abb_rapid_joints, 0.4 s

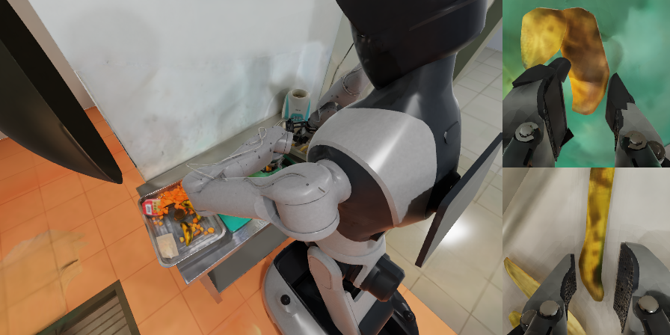R joints -151 51 106 -104 5 4 5, 402 -241 21, 31 29 -90, 76 -64 6, 27. L joints 23 -65 -1 -108 34 36 -72, 334 9 68, 24 -14 -96, -73 -68 -8, 22. Camera -110 461 859, 49 -39 -78, -62 -79 0
T_ROB_R: MoveAbsJ [-150.8,50.7,106.1,-104.1,5.4,4.4,4.6], vmax, fine, tool0;
T_ROB_R: g_MoveTo 26.8;
T_ROB_L: MoveAbsJ [22.6,-65.0,-0.9,-108.0,33.9,35.7,-72.5], vmax, fine, tool0;
T_ROB_L: g_MoveTo 21.8;

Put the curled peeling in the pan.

T_ROB_R: MoveAbsJ [-138.7,44.9,101.6,-111.4,8.5,4.4,10.0], vmax, fine, tool0;
T_ROB_R: g_MoveTo 26.7;
T_ROB_L: MoveAbsJ [20.9,-68.6,-2.6,-105.3,33.3,32.7,-71.7], vmax, fine, tool0;
T_ROB_L: g_MoveTo 16.1;
